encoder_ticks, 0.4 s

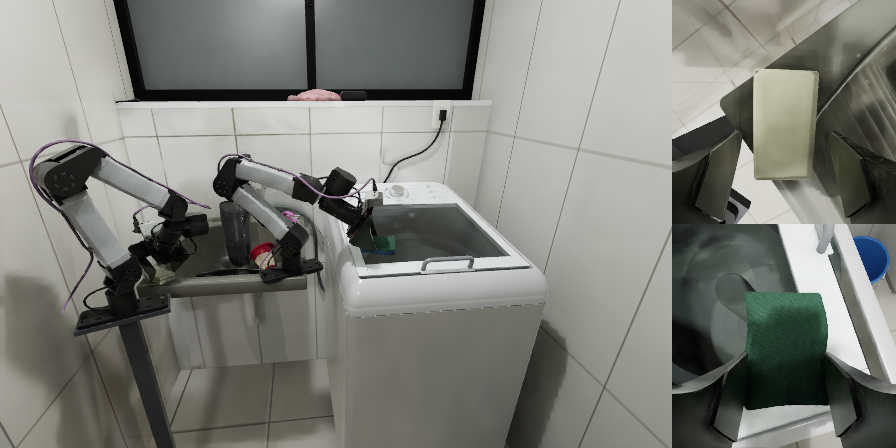R joints -131 39 25 -17 -10 4, -145 -444 129, -43 -75 -51, -81 57 -15, 64. L joints -63 75 33 -59 -38 -102, 132 145 27, 48 42 -77, 60 -80 -6, 80. Camera -873 43 535, 83 -41 -38, -45 -90 0
555,2494,2336,1853,1936,2096,64,1336,2900,2422,1376,1611,888,80

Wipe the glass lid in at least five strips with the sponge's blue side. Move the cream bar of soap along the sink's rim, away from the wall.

560,2495,2336,1848,1941,2102,24,1336,2901,2422,1382,1611,888,80
